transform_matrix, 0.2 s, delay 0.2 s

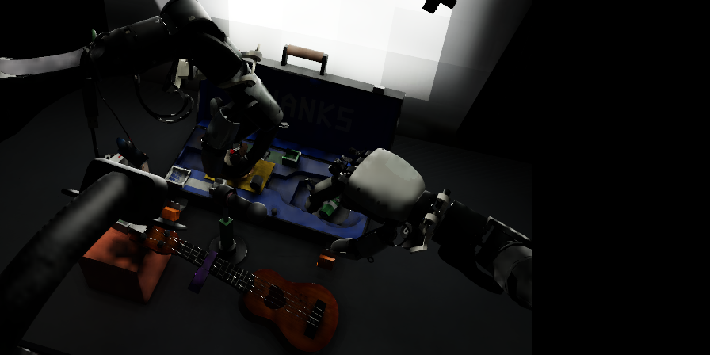R 388 -117 184, -50 71 -50, 51 70 50, 48, tips -48 -108 67, -47 -34 73, -30 -74 2, -42 -74 -12, -52 -71 -29. L 441 50 187, -62 3 -78, 71 -39 -58, 47, tips 9 -105 79, 10 -33 81, 18 -73 14, 36 -72 6, 55 -70 -2. Camera -148 -204 938, 60 20 -77, 31 -95 0
right matrix: -0.706 0.506 -0.496 0.388 0.002 0.702 0.713 -0.117 0.708 0.502 -0.496 0.184; gripper: 0.048; thumb: -0.048 -0.108 0.067; index: -0.047 -0.034 0.073; middle: -0.030 -0.074 0.002; ring: -0.042 -0.074 -0.012; little: -0.052 -0.071 -0.029
left matrix: 0.324 0.714 -0.621 0.441 0.920 -0.390 0.033 0.050 -0.218 -0.582 -0.783 0.187; gripper: 0.047; thumb: 0.009 -0.105 0.079; index: 0.010 -0.033 0.081; middle: 0.018 -0.073 0.014; ring: 0.036 -0.072 0.006; little: 0.055 -0.070 -0.002

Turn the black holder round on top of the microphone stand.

right matrix: -0.701 0.398 -0.592 0.386 -0.137 0.739 0.659 -0.112 0.700 0.543 -0.464 0.179; gripper: 0.045; thumb: -0.048 -0.109 0.067; index: -0.047 -0.033 0.073
left matrix: 0.339 0.670 -0.660 0.434 0.912 -0.406 0.056 0.048 -0.230 -0.621 -0.749 0.174; gripper: 0.045
